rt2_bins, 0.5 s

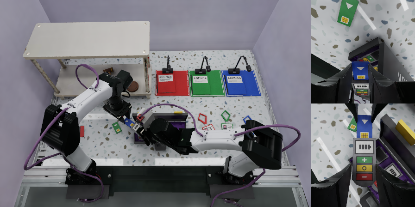R 170 69 115, 51 72 -47, 81 -58 -2, 40. L 232 153 107, -2 5 -100, 80 -60 -4, 29. Camera -176 -5 964, 49 2 -87, 0 -100 -2

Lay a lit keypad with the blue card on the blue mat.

0 128 129 129 129 128 128 255 123 121 127 123 129 126 255
